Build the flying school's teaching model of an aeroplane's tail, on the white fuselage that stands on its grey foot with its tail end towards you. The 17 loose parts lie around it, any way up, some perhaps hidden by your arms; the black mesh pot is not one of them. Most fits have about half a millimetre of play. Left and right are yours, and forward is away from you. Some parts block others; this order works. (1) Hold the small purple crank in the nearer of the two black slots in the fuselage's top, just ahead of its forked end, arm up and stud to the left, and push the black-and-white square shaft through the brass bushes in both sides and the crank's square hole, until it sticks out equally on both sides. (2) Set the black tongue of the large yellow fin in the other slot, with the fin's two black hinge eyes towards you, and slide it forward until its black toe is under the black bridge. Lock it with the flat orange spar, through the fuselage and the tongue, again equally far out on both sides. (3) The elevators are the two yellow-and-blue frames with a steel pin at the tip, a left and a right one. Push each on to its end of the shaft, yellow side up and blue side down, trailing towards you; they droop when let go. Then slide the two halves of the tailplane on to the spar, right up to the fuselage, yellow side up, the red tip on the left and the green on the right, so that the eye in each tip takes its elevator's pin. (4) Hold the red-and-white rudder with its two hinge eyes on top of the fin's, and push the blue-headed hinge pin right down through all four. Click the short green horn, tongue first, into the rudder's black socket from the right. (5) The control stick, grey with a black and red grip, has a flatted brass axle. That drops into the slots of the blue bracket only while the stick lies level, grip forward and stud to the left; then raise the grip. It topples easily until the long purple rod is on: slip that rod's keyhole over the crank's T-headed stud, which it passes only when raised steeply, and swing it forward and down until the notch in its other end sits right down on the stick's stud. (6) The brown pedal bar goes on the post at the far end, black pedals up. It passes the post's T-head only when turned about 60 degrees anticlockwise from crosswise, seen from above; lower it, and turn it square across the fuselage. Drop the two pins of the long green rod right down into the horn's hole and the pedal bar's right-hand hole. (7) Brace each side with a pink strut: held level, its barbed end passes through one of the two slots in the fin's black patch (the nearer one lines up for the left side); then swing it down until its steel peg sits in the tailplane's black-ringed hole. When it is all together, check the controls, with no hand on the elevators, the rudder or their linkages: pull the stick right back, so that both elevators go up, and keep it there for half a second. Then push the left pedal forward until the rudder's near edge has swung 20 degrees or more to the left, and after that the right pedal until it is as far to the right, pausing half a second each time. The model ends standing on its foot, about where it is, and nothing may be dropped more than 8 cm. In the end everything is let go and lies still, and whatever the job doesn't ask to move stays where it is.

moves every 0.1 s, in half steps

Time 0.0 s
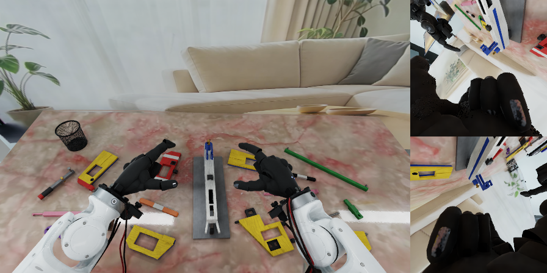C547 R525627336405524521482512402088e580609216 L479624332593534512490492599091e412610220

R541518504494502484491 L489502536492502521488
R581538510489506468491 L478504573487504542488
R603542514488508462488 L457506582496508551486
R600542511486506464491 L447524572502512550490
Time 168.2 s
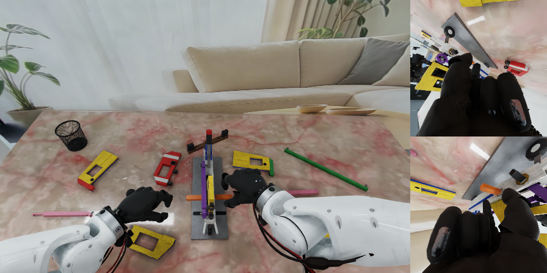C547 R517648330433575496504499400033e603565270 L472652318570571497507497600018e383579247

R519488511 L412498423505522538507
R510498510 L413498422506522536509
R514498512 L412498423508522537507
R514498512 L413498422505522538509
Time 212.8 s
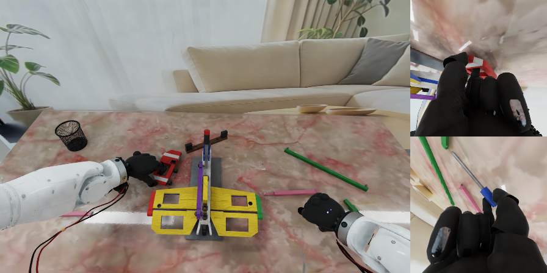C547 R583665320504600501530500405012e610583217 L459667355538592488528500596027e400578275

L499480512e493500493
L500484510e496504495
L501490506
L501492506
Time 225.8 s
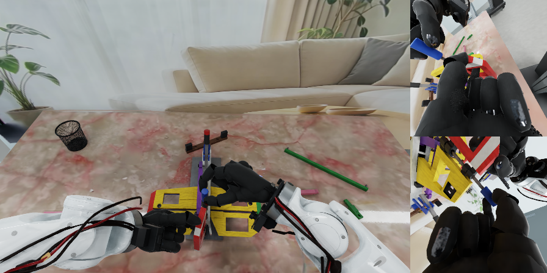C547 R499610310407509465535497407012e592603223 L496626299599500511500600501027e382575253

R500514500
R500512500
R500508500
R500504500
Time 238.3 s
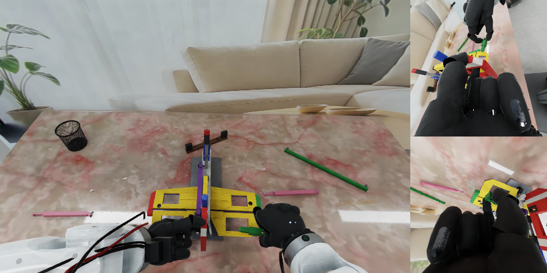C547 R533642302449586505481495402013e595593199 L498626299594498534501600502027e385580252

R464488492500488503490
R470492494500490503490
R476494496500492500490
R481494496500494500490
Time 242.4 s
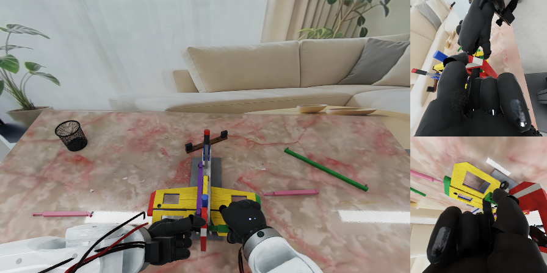C547 R515645305452587503490499400013e586604208 L498626299594498534501600502026e385580252

R493500500
R490500500
R490500500
R490500500
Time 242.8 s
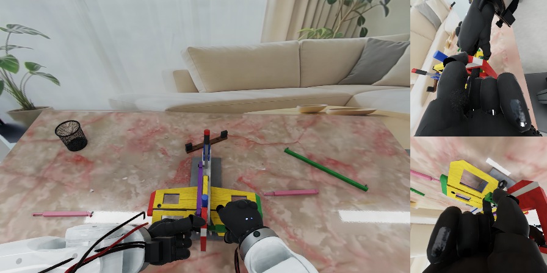C547 R513645305452587503490499400013e584605208 L498626299594498534501600502026e385580252

R490500500
R488500499
R493500500
R496500499
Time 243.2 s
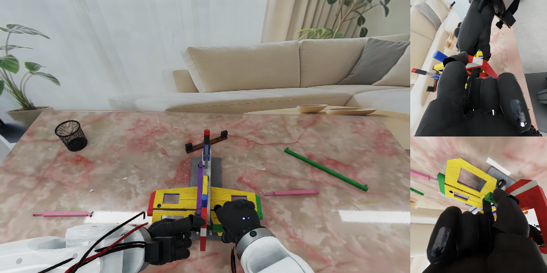C547 R512645305452587504490499400013e583605209 L498627299594499534501600502026e385580252

hold
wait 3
R494500498
R490500500502500501490
R490500500
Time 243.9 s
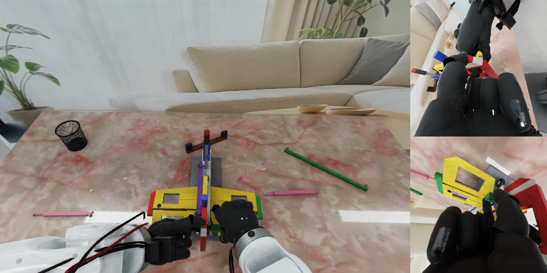C547 R511645305451587504490499400013e583606209 L498627299594498534501600502026e385580252

R490500500500498503490
R490500500
R490500500
R493500500
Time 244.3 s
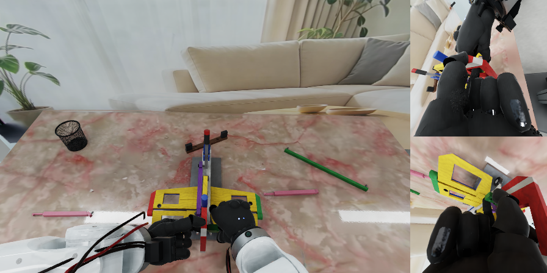C547 R509645305450587503491499400013e582606209 L498627299594498534501600502026e385580252

hold
hold
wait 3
R497500500
R493500500
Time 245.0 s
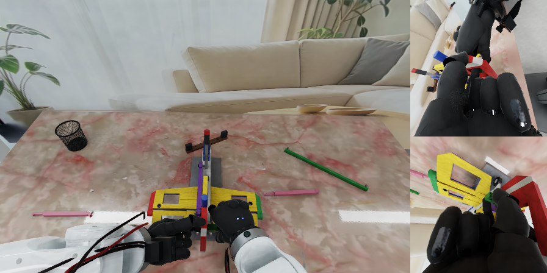C547 R508645305450587504491499400013e581607209 L498626299594498534501600502026e385580252

R490500500
R490500500
R491498499
R494498498
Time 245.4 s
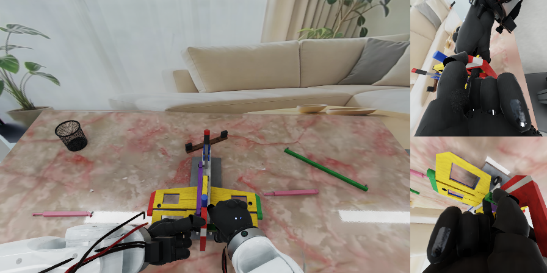C547 R508645306451587504490499400013e580607209 L498627299594499534501600502026e385580252

R494498498
R494498498
R494498498
R494498498
R494498498
R494498498
R494498498
R494498498
R494498498
R494498498
R494498498
R494498498
R494498498
R498498499
R501498498
R501500498500498500508
hold
R503500500500498500514
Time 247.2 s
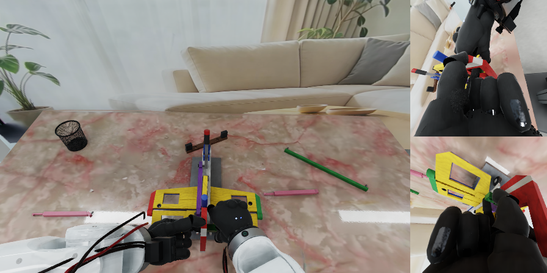C547 R508645306450587503491499400014e581607210 L498627299594498534501600501026e385580252

R503500500500498500506
R504500501500500500506
R506500502501500498506
R519476501500500500500
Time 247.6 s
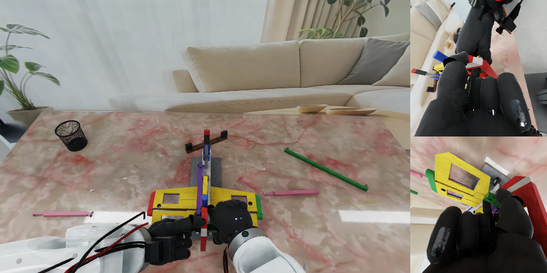C547 R508645305450587502492498400021e582606209 L499626298594498534501600501026e385580252

R532452500
R555448512500508517500 L500502500500500500514
R572460519496516534500
R598480535491524533500 L500502497
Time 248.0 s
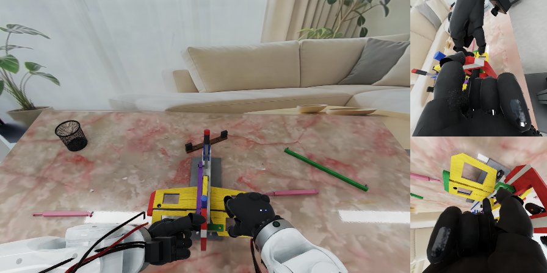C547 R518637307436577503487492401021e587602206 L499626299594498534501600502034e385580252

R606490548487526532500 L498502496500500500495
R608502562483528517505 L496502495
R606508572479528502505 L493502495499500502504
R591504583474524484505 L475502490499500502506
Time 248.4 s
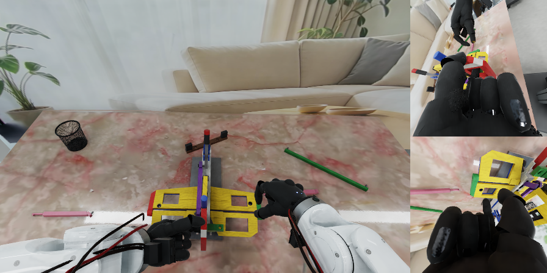C547 R537638318429571503471475408025e589602211 L498626298594498534501600502032e384579251

R583504590472522470500 L457502484
R568502592476516461500 L449504482
R560506589477514457500 L450506477
R555510585480512452505 L471508482
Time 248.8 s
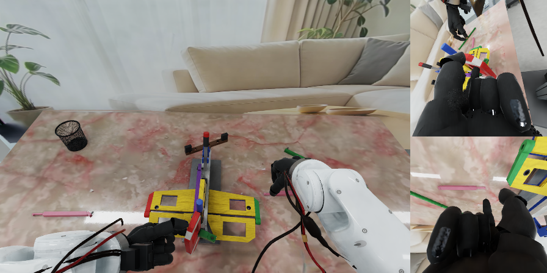C547 R551641334453588495451469419028e590603236 L489626296594498534501600503034e378572245

R555512582483512451505 L488508489
R559520576488510450500 L497506493
R567526574494510447500 L497506493
R576538563504510446500 L499506492
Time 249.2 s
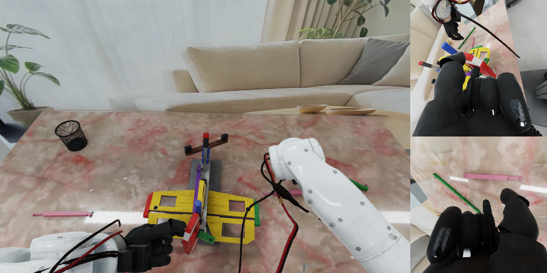C547 R565646349488599492436486425030e585601255 L488626295594498534501600503034e378572245

R580544556513508450500 L499506492
R582552540521504453500 L497506493
R580552529528502454500 L498506496
R547538509516500474500 L498506496
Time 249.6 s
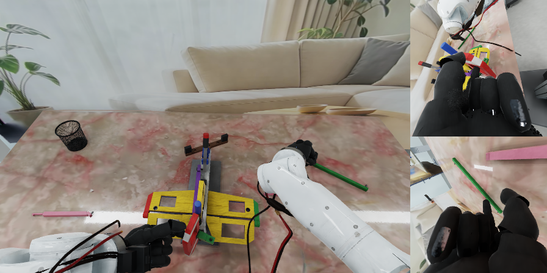C547 R580654358520598508435520427030e581601258 L488626295594498534501600502034e378571244

R515522493500500493500 L498506496
L498506496
L500506497
R504498501 L500506497
R504498501 L498506496
R504498501 L498506496
L500506497
L500506497
L498506496
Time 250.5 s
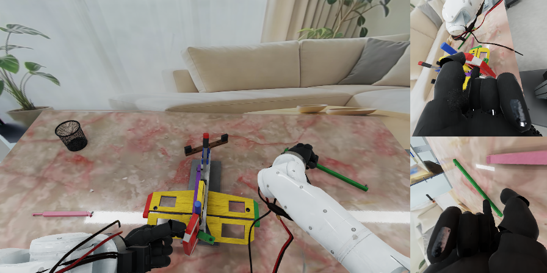C547 R581655358522597508435521427030e581601257 L488626295594498534501600502034e378571244

L498506496
L500506497
L500506497
L498506496
L498506496
R523508516497498505500 L490506503
R549514532493494510500 L484506508
R544506524495498507500 L484506508
R544506524495498507500 L490504515500498500487
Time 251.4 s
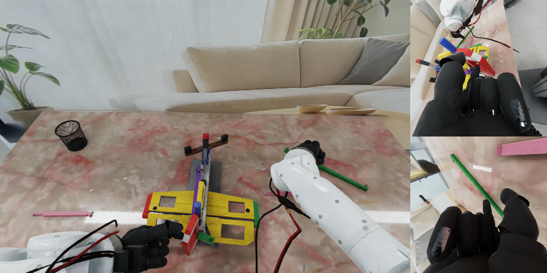C547 R588658362517598505437515424030e582600259 L486627295594499534501600500032e377570244

R546516532495494511500 L494498523503498500487
R543506523497498505500 L495498521
R543508523495498507495 L499494519504500498490
R545516534493494510495 L502494518504500498489
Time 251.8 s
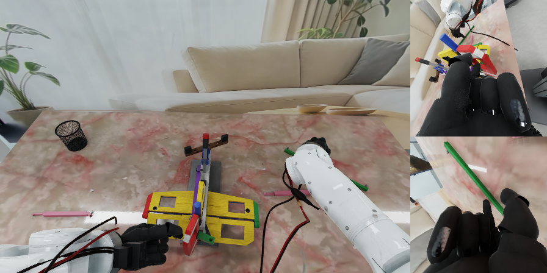C547 R596660368511599502439508421030e582598262 L486628297594499533501600500014e377570244

R542506524495498507500 L500494517
R535508523495498507500 L502494518503498500490
R543518530496494509500 L502494521503498500489
R540526523495498507500 L506494516
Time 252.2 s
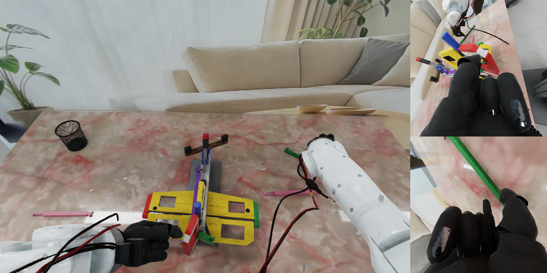C547 R605663373506600499441503419028e580594268 L486628298594499534501600500000e378571245

R522532511 L511494508
R500538503 L515494503
R498538499 L516494499
R498528499499500502490 L514494498
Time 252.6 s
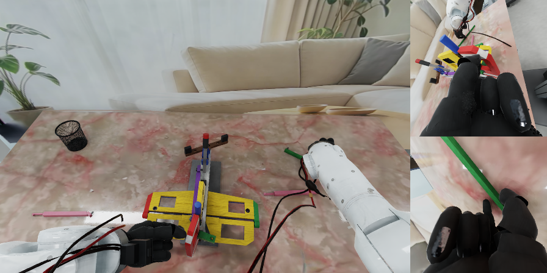C547 R607670374505600499441502419025e575592274 L488628298594499534501600501000e379573246

R498518499499500502490 L513494499
R497512500499500502489 L513494499
R494512501500500500493 L513494499
R497510498500500500488 L488496506
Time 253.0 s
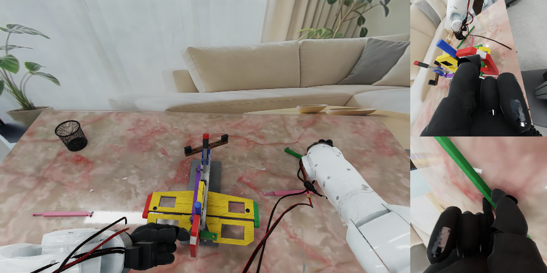C547 R606672374504600499441502420009e573591276 L490628296594499534501600501000e379573246

R498506496497500500491 L462496512
R500484497497498500495 L442508527500500503500
R500464497498498499495 L438516539500500507500
R496452502502498501495 L437520548500500507500
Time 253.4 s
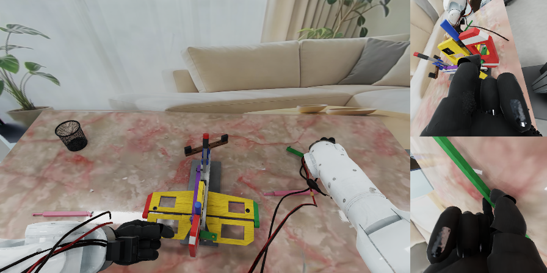C547 R607668374505600498441501420007e576592273 L480631299595501532499600499000e376567243

R493472503 L437518548501500506500
R496492502 L434520549503500507500
R495504497 L437518548503502507500
R496502499 L437520548501502506500
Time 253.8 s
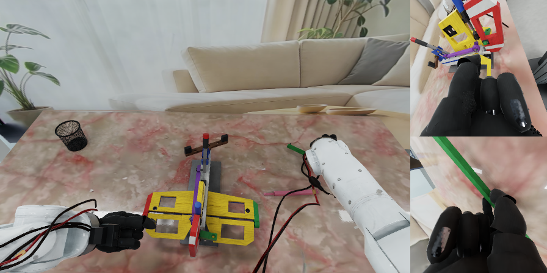C547 R607665374504600498441501419007e579592271 L468636306595506529495600497000e374564241

R496502499 L435520550501500506500
L435520550503500507500
L441524549504500505500
L441530549502500504500
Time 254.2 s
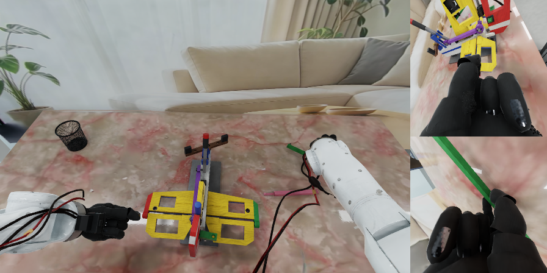C547 R607665374504600498441501419007e579593271 L456642313596509527492600496000e374564242

L446532545502500504500
L460536543
L476536534503500502500
L484532526
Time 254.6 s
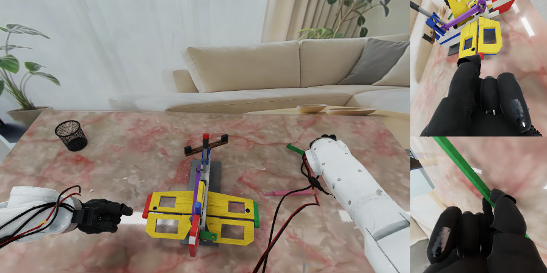C547 R606665374504600498441501419007e579593271 L449650319596511527489599497000e376567244

L487524522
L492516519e508520503
L502512514e508520503
L509510511
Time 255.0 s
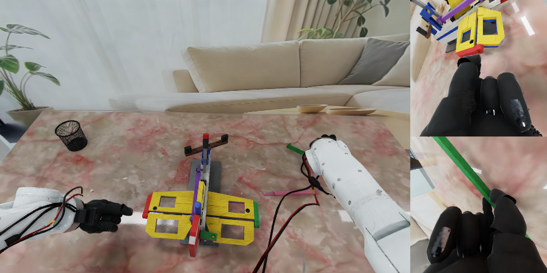C547 R606665374504600498441501419007e579593271 L448654321596511527489599496000e377570245

L510508510
L508508510
L508508510
L508510510
